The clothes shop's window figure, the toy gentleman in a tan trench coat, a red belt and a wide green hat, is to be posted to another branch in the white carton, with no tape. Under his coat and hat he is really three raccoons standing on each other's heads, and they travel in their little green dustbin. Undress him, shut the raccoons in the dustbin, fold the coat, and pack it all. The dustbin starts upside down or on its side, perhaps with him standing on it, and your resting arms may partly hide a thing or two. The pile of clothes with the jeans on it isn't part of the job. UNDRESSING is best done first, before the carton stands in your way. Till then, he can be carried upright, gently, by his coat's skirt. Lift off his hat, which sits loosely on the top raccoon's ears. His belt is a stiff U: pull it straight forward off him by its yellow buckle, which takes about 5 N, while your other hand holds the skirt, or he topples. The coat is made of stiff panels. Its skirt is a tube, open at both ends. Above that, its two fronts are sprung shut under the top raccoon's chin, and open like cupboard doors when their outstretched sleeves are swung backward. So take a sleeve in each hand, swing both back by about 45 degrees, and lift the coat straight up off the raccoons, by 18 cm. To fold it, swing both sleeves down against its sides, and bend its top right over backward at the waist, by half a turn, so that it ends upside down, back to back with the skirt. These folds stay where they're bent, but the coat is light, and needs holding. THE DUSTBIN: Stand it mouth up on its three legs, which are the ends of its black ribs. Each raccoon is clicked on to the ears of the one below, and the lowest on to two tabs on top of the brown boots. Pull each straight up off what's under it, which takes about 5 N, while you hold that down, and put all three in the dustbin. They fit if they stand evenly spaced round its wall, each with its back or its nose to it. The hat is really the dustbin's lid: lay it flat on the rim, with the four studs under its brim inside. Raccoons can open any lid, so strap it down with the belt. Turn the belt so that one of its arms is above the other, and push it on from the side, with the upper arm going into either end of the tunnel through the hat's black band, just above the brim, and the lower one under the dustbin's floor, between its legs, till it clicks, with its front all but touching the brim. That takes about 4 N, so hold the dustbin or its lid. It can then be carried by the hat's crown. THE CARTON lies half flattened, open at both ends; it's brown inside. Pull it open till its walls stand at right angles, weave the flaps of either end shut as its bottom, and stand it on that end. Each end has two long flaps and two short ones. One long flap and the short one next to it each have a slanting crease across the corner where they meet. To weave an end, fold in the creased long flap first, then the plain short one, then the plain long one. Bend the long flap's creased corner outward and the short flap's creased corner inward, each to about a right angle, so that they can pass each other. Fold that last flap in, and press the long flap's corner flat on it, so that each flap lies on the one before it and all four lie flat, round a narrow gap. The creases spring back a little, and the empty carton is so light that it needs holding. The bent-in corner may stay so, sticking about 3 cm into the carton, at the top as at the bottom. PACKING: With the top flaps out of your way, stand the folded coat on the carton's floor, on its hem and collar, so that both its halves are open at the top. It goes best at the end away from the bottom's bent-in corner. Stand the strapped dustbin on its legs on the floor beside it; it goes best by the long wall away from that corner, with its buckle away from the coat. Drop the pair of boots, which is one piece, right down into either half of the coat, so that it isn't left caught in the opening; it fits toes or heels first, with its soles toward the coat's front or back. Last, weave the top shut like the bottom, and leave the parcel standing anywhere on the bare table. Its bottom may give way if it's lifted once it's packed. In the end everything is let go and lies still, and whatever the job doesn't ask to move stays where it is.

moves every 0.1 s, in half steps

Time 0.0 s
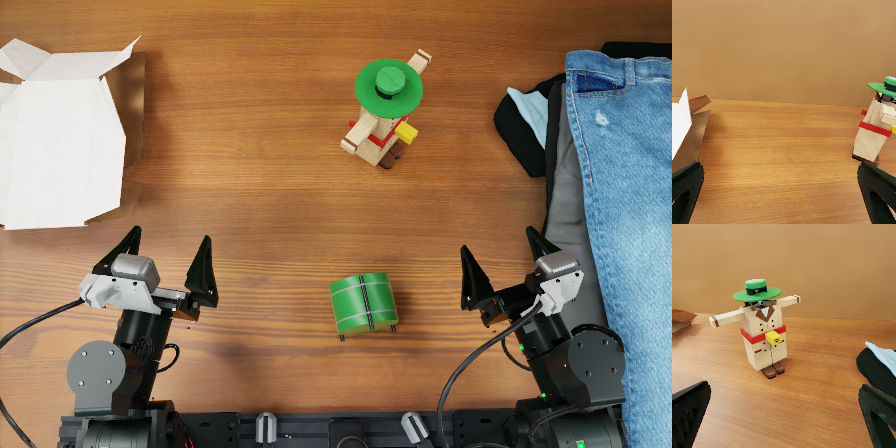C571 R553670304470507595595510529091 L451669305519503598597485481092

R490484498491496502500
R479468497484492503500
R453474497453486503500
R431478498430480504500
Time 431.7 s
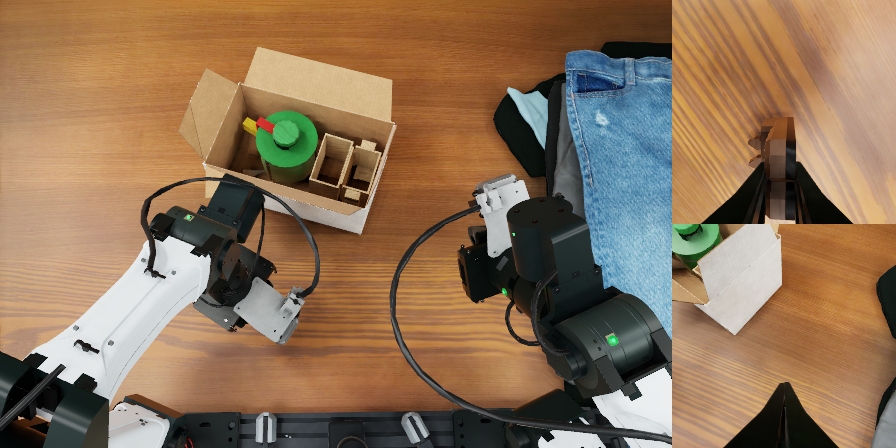C571 R544667305479574564595500532000 L474703287522597487445501416016

L512392529513476494500
L514356538516462492500
L513340534518448493500
L514340533516438494500
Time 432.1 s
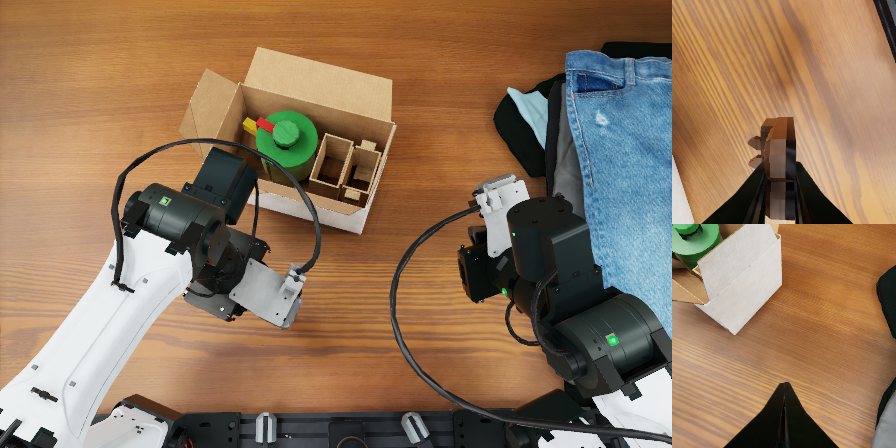C571 R544667305479574564595500532000 L475684289524597492460503409016

L516350538510428497500
L517358543507424499500
L523366549506416498500
L527374551505412496500
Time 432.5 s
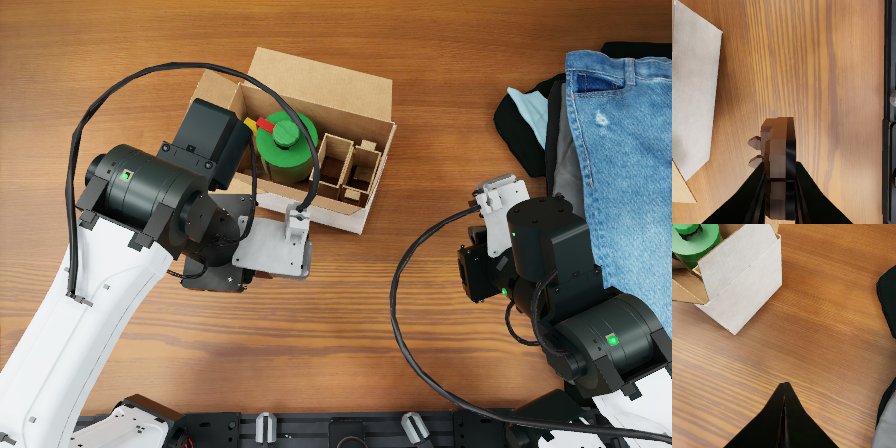C571 R544667305479574564595500532000 L477662295525597503495504400016

L532398560503404495500
L535416567505398493500
L541440578504394492500
L545450585504390489500
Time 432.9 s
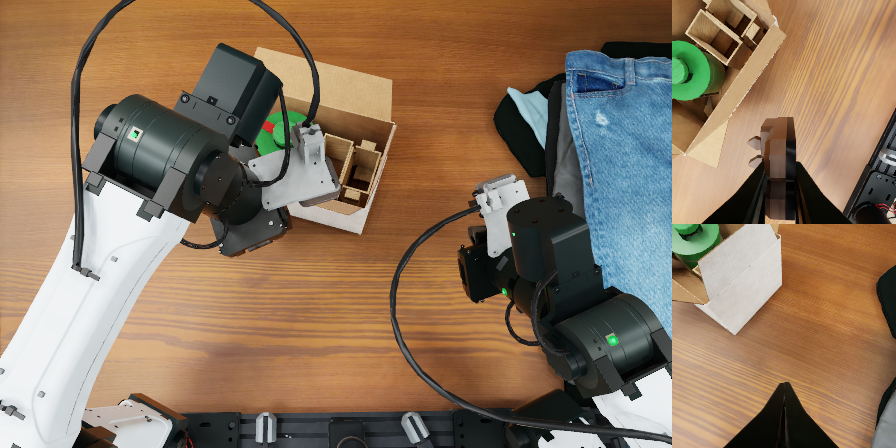C571 R544667305479574564595500532000 L483650306523596514540504409016

L546462586504390492500
L546466589504388492500
L551472598507396489500
L553478604511402488500
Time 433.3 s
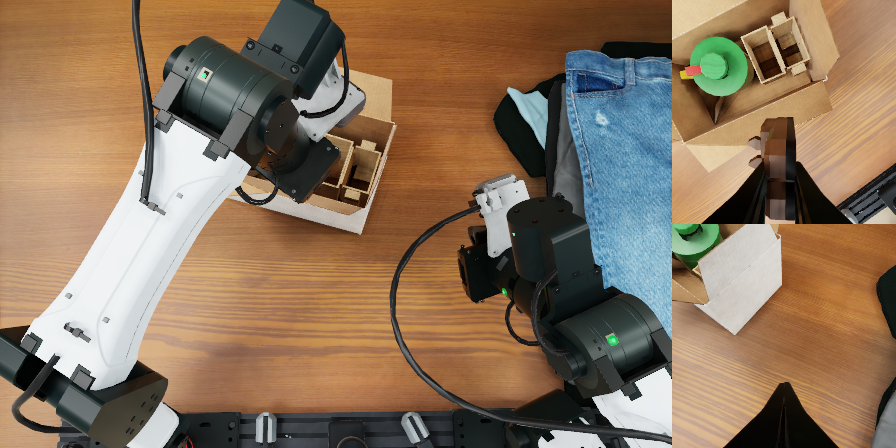C571 R544667305479574564595500532000 L493649321517596523579501439016

L561488613517420486500
L565498618520434486500
L556518607518454490500
L545532595515468493500
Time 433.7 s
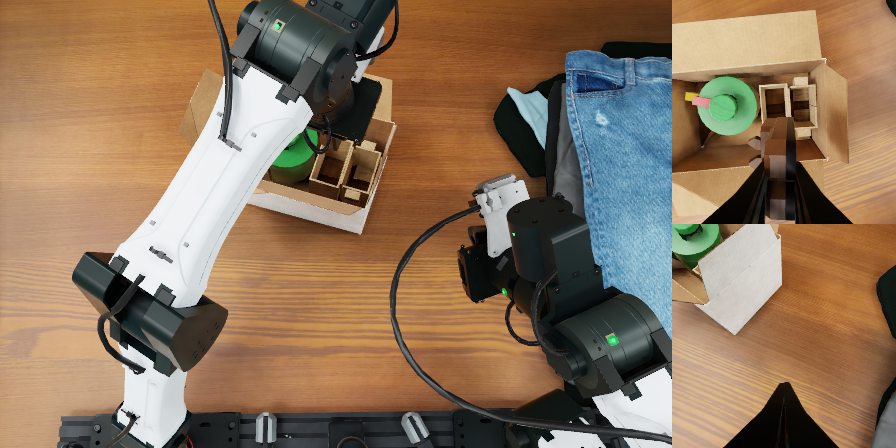C571 R544667305479574564595500532000 L502653337514594530593498463016

L522546552507482499500
L508548525506488501500
L497554505504492505500
L495550497504494505500
